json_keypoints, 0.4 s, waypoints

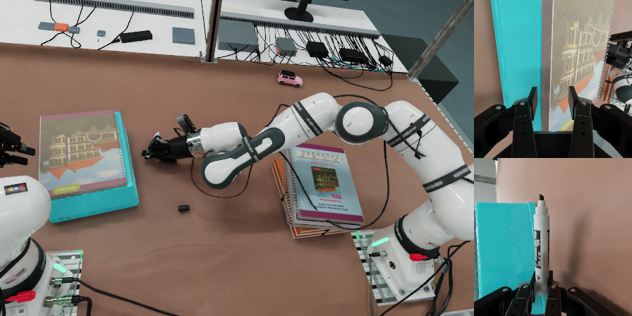R 382 267 32, 18 84 -51, -9 -50 -86, 16. L 286 566 151, 14 -75 -65, 16 -63 76, 40. Camera -251 201 865, 58 -23 -78, -14 -97 18
{"right": {"points": [360.1, 166.0, 93.1, 383.2, 276.0, 47.4, 379.8, 257.7, 16.1]}, "left": {"points": [269.4, 655.2, 228.8, 290.9, 546.5, 173.8, 281.4, 584.6, 127.9]}}

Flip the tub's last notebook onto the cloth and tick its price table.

{"right": {"points": [349.3, 170.6, 96.1, 371.2, 276.8, 43.8, 369.3, 266.8, 26.6]}, "left": {"points": [288.8, 661.2, 220.8, 311.1, 552.6, 166.2, 303.4, 590.3, 120.6]}}
